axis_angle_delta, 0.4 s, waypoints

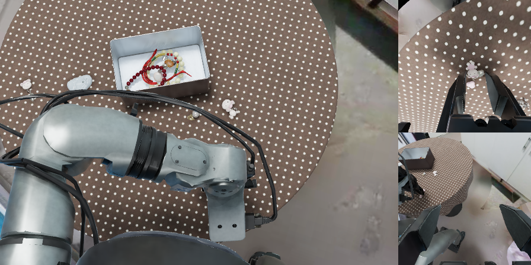R 156 -277 192, 75 35 -56, 36 -93 -10, 82. L 203 -11 12, 0 0 -100, -20 98 0, 25. Camera 103 7 718, 25 4 -97, 16 -99 0

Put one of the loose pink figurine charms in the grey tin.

right position: 0.0 0.0 0.0
left position: 0.6 0.3 2.6; rotation: 0.34 -0.89 0.32 0.3; gripper: 0.0
